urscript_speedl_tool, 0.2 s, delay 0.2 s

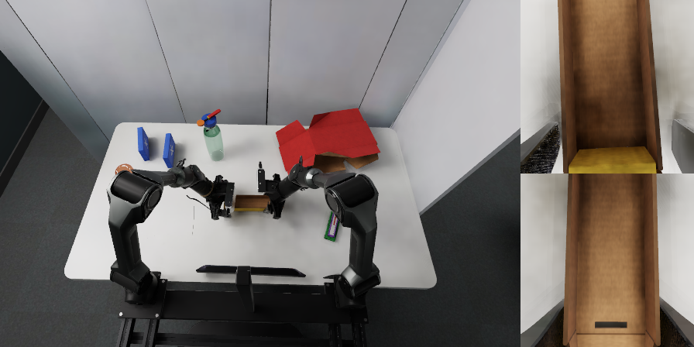R 25 957 449, -45 89 2, 2 -1 100, 53. L -114 964 448, 44 90 0, 0 0 -100, 78. Camera 978, 0 86 51, 100 0 0

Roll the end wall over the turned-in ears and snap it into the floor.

speedl(in_tool([0.010, 0.002, -0.019, 0.00, 0.00, 0.00]), a=5) # right
rq_move(130) # right
speedl(in_tool([0.000, 0.000, 0.000, 0.00, 0.00, 0.00]), a=5) # left
rq_move(84) # left
